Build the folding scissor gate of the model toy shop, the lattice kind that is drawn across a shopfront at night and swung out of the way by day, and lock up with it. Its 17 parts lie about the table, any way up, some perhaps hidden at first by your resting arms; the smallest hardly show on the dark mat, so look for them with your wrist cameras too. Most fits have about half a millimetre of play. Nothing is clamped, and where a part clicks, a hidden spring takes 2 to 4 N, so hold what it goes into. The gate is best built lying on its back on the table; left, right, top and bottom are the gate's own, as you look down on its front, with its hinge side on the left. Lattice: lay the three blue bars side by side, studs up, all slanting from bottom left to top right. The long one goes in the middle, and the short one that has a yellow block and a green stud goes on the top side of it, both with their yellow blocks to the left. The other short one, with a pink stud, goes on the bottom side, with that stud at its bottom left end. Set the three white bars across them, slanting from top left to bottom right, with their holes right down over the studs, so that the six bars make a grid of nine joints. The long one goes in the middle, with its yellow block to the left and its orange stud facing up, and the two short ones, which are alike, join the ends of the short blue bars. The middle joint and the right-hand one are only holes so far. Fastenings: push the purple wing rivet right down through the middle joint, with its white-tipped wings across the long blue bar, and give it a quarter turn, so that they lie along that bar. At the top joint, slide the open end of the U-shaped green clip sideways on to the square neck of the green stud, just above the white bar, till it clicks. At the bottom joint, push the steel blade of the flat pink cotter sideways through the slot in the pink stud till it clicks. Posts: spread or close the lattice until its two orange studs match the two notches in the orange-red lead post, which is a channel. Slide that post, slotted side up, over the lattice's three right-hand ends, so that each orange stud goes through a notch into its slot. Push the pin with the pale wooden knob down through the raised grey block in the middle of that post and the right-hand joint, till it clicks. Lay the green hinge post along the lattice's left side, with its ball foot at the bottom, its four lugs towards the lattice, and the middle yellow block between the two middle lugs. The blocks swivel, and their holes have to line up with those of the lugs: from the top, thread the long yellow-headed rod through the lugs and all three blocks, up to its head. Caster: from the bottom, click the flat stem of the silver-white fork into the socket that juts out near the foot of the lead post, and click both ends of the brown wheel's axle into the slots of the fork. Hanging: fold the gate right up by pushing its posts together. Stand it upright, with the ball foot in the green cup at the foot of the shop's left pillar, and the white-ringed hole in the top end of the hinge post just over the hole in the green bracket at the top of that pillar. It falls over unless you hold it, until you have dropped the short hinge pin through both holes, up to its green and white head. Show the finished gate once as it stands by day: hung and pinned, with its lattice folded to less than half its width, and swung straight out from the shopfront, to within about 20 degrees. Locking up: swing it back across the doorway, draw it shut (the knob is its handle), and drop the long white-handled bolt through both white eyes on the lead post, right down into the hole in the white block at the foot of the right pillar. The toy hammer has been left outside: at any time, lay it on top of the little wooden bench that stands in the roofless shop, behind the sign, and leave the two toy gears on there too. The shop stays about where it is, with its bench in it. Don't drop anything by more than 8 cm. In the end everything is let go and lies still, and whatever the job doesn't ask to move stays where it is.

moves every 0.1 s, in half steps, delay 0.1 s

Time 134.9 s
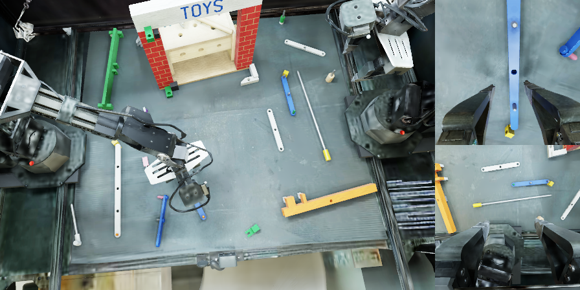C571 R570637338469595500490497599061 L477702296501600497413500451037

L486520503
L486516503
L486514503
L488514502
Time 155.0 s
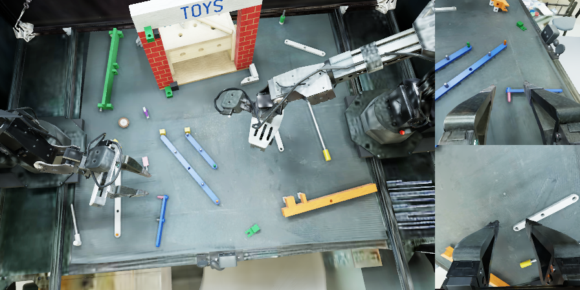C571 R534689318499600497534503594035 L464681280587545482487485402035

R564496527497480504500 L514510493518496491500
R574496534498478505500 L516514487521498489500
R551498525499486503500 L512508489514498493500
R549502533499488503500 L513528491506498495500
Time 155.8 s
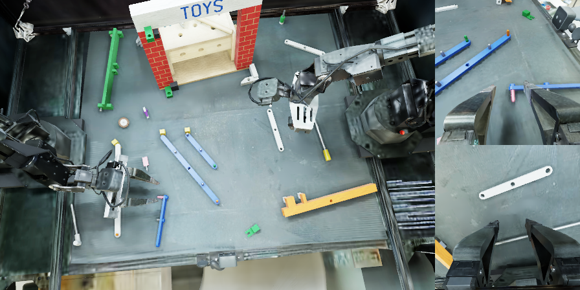C571 R554688330494600496511505599035 L468695278590543490490498401035

R543512574499512503500 L503498496
R531510551498512501500 L503494496
R524514555500512500500 L503494496
R523514562501510502500 L502496499
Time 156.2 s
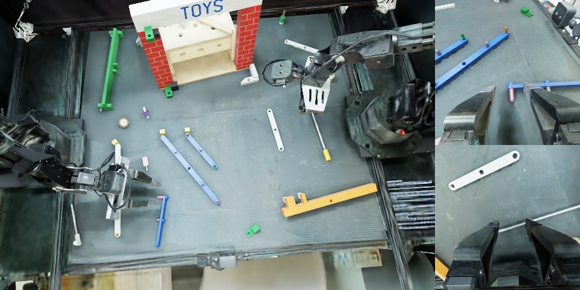C571 R560689341491600497515505599035 L468695278590543490489498401035

R526516579501512502500 L502496499
R519514558501510502500
R521516557500510500505
R522518563500510500505
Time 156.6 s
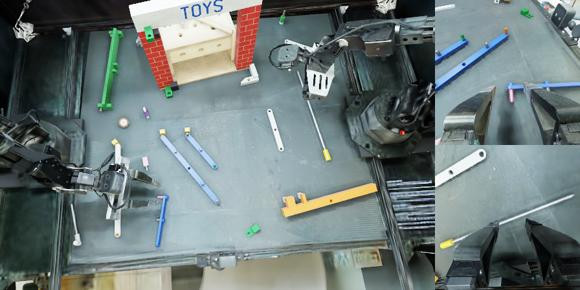C571 R563690352489599499519503598036 L468695278590542489489498401035

R526518579501514502500
R521516557500512500500
R520516555500512500500
R520516564500510500500
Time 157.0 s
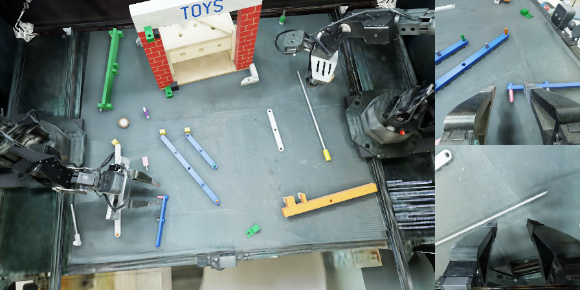C571 R567692363488599501524502597039 L468695278590542489489498401035

R522516581501512502500
R515512562501512502500
R514512561501512502500
R514512570502510504500
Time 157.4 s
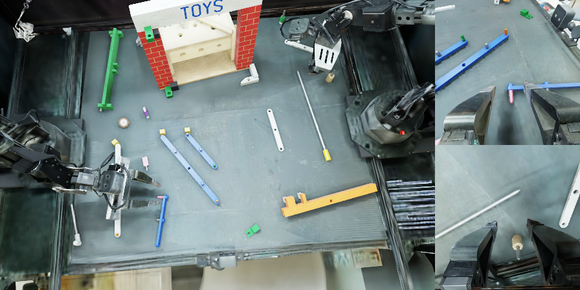C571 R570694374487599503528501596039 L468694277590542489489498401035

R519512580504512503500
R515510564503512501500
R513510554503510501500
R510510549503508501500
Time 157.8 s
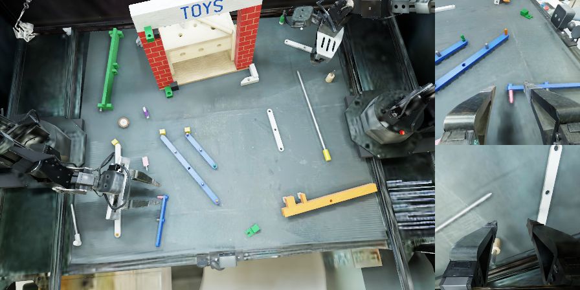C571 R573695385486599506533499594039 L468694277590542489489498401035

R511510546503508501500
R510508540501506502500
R509508534
R506506529501506502500
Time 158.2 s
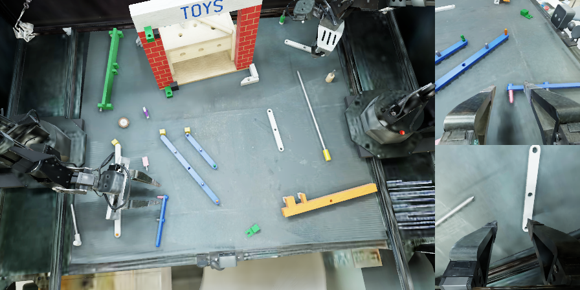C571 R575696391486599507535498594039 L468694277590542489489498401035

R504506525500506500500
R504506525
R506506524500506500500
R508506523500506500500
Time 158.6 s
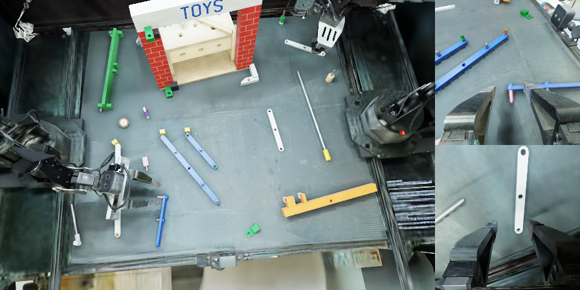C571 R575696394486599508536497593039 L468694277590542489489498401035

R506504520
R503504514
R501504511
R502504508
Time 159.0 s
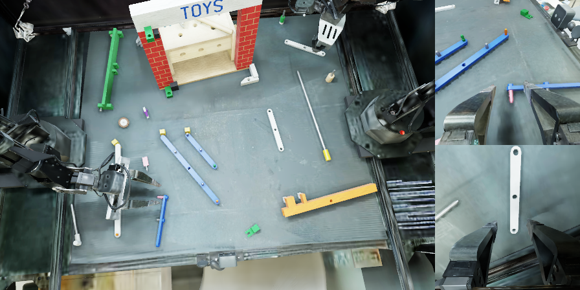C571 R576696396486599509537497593039 L468694277590542489489498401035

R502504508
R501504506
R500502504
hold
hold
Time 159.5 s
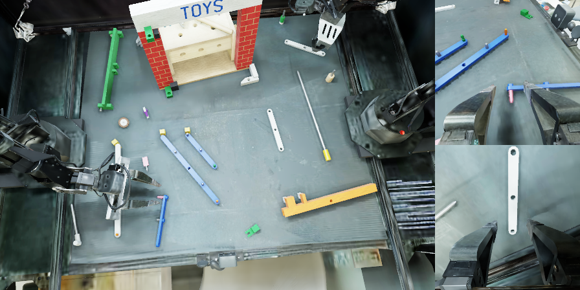C571 R576697396486599509538497593039 L468694277590542489489498401035

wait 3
L499514498
L498524496
L497526495
L499524494
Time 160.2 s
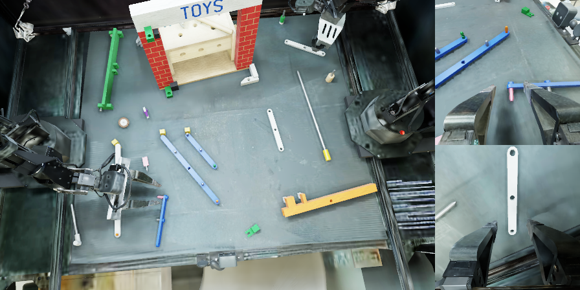C571 R576697397486599509538497592039 L468697277590542490490497401035

L502520495
L501520497
L501518497
L499520498
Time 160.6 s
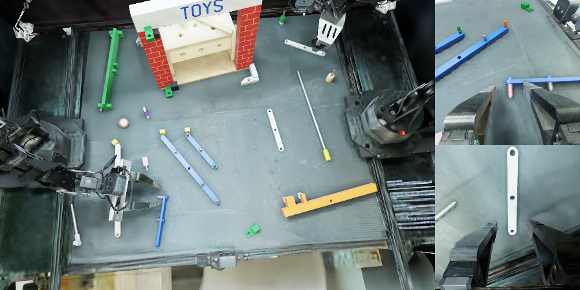C571 R576697397486599509538497592039 L468700277590542490490497401035

L499520498
L500514500
L501508497
L500504500
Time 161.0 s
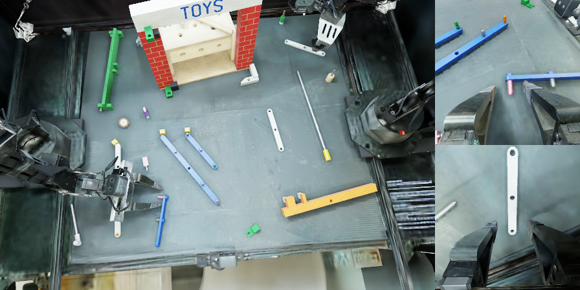C571 R576697397486599509538497592039 L468702277590542489489498401035

L500504500
hold
L500504500
hold
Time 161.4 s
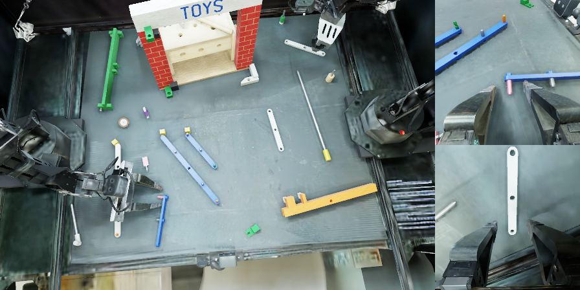C571 R576697397486599509538497592039 L468702277590542489489498401035

L500502500501502502465
L500502500501502502465
L499502503501500502479
L498502505501498502494
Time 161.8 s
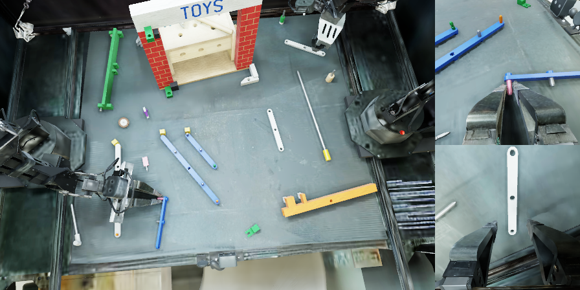C571 R576697397486599509538497592039 L468702276590542488487497401006

L500502504503498501494
L500502504503500501494
hold
hold
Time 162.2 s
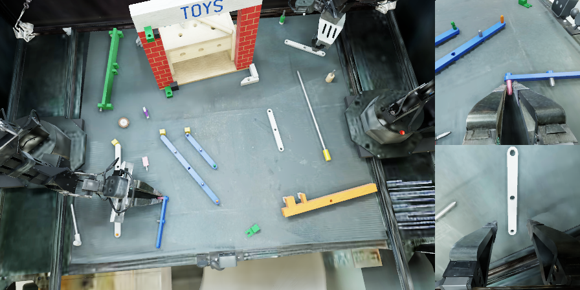C571 R576697397486599509538497592039 L468702276590542488488498401006

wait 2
L500478500
L499454503
L501442506489496506494
L500442513479492511494
L499460516472488519494
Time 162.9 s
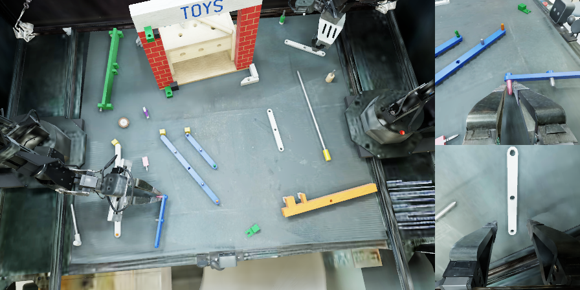C571 R576697397486599509538497592039 L468695277588545488490494401006

L498476514467486524494
L499486512466486527494
L503488510465484527494
L508486507467484528494
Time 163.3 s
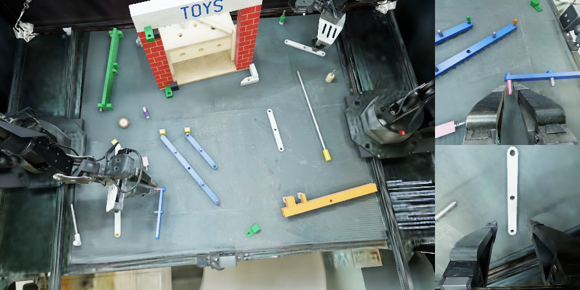C571 R576697397486599509538497592039 L467694281580558487502475403006

L513484507467484528494
L513484507468484530494
L512482510471486531494
L512480510474486532494
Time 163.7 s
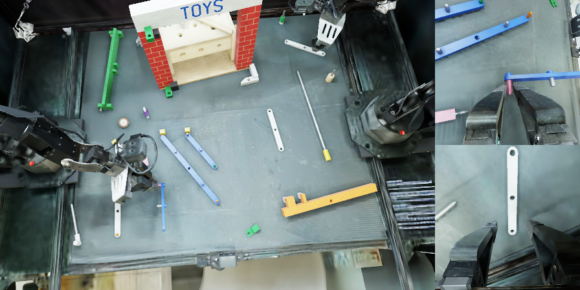C571 R576697397486599509538497592039 L467694284568571482518460410006

L512482510475486534494
L515482510477488534494
L515482510480490535494
L513486511482490539494
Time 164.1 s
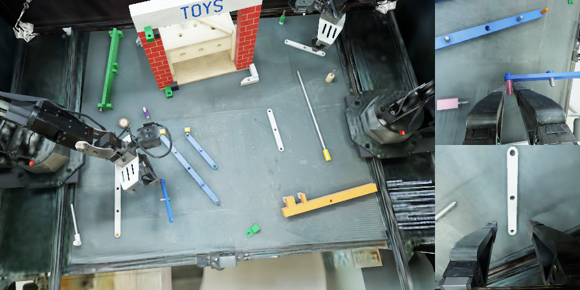C571 R576697397486599509538497592039 L467692286552582476535454418006

L511488512483490541494
L511488512486492541494
L511488512486494541494
L511488512486496543494
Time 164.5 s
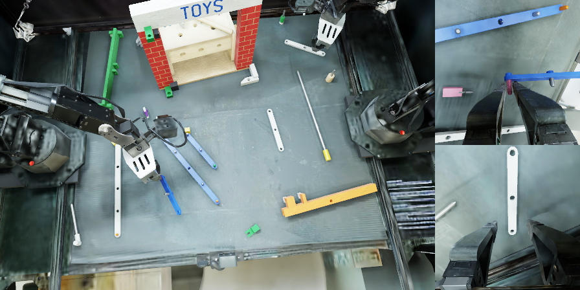C571 R576697397486599509538497592039 L466692288529590469550458424006

L512490514488496542494
L512490514491496543494
L511488512491498543494
L511488512491498543494
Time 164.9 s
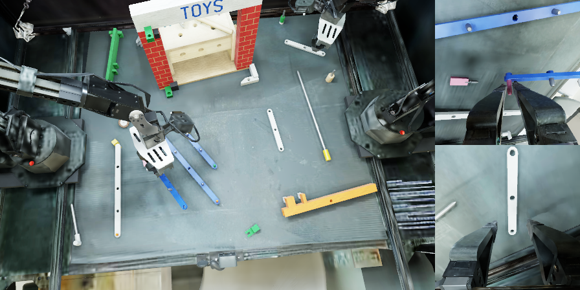C571 R576697397486599509538497592039 L466692291504593463561469428006

L511486512494500544494
L509488513495502543494
L511490512495504543494
L509492509498504544494
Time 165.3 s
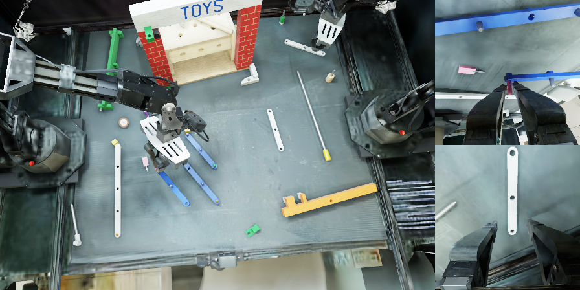C571 R576697397486599509538497592039 L465691293477588459567483427006

L508492507499504546494
L510502506501504531494
L510508506500502518494
L510510506502500508494
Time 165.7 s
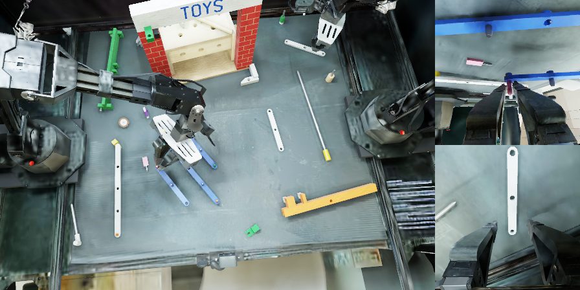C571 R576697397486599509538497592039 L464693294457580458566497425006

L509508504
L510508502
L511510499
L511506499
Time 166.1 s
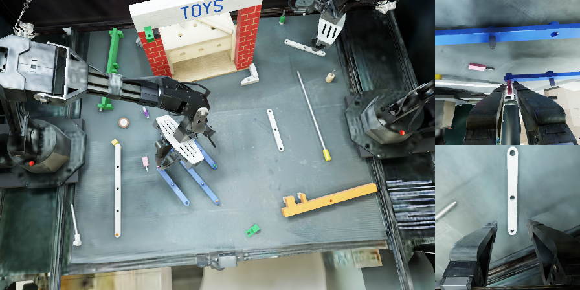C571 R576697397486599509538497592039 L464696295455579459566499425006

L511504499
L509504500
L508502498
L508500498
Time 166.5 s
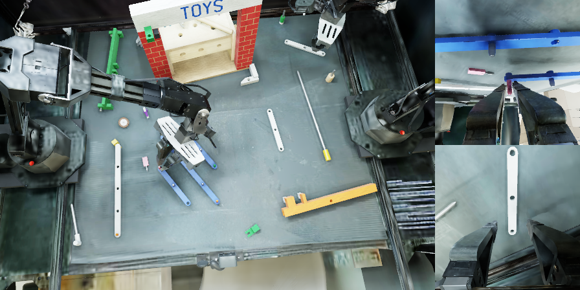C571 R576697397486599509538497592039 L464697295455579459567499425006

L508496498
L508496498
L508494498
L506494499
L506494499
L506494499
L506496499
L504496498
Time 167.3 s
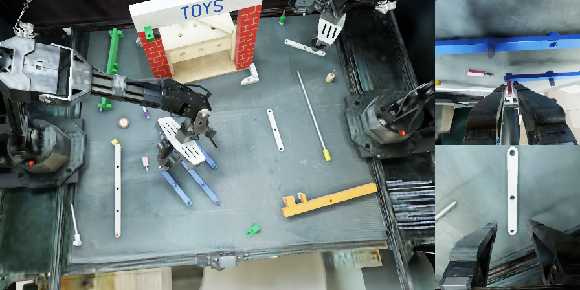C571 R576697397486599509538497592039 L465697295456580459567499425006

L504496498
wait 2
L501504497
L500510500
L500510500
L499514498
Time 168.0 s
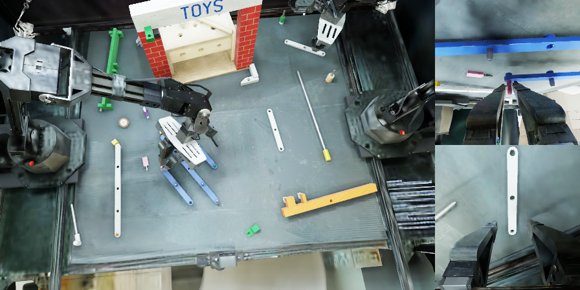C571 R576697397486599509538497592039 L466698295457580459567498426006

L497520499
L495520498
L495516498
L492512497
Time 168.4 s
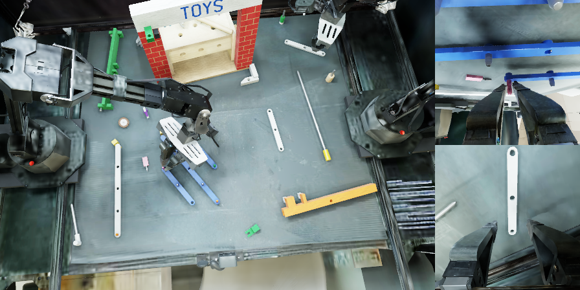C571 R576697397486599509538497592039 L467699295458581459568498426006

L492512497
L492510497
L492510497
L492508497
L495506498
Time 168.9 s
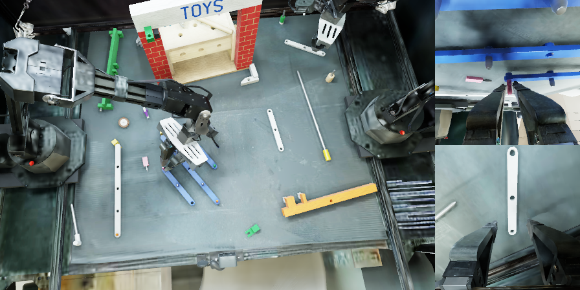C571 R576697397486599509538497592039 L466700295457580459567498426006

L495504498
hold
hold
hold
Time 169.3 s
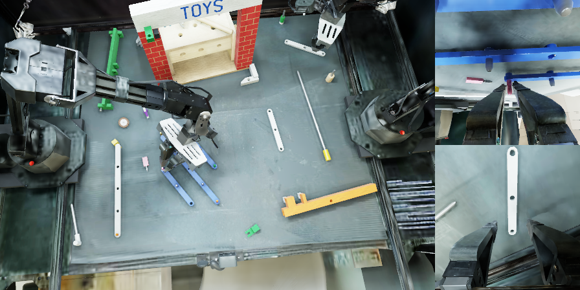C571 R576697397486599509538497592039 L466700295456580459567499426006

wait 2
L500504500
L498508501
L500508500
L498504501
hold
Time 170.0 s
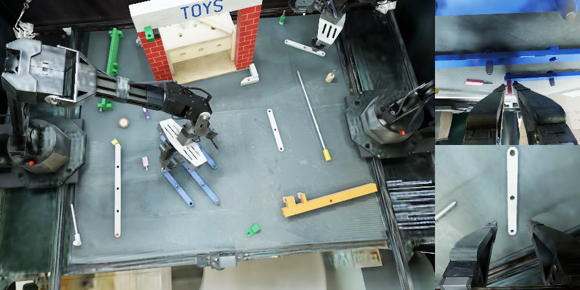C571 R576697397486599509538497592039 L466701295456580459567498426006

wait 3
L500502500500500500522
L500502500500500500522
L500500500500500500516
hold
